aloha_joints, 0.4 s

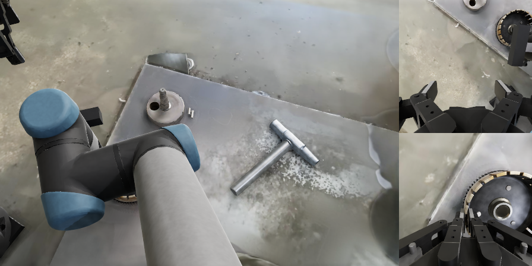R joints -130 -70 113 -132 -90 5, 237 161 61, 0 -1 -100, 71 -71 1, 5. L joints -203 -118 117 -89 -90 18, 325 338 309, 0 -1 -100, -65 -76 1, 85. Camera 144 -141 784, 37 22 -90, 52 -86 0
[-3.541, -2.053, 2.034, -1.559, -1.578, 0.318, 1.00, -2.268, -1.225, 1.967, -2.300, -1.573, 0.088, 0.06]

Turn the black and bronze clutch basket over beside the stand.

[-3.541, -2.053, 2.034, -1.559, -1.578, 0.318, 1.00, -2.267, -1.232, 1.962, -2.298, -1.574, 0.089, 0.00]
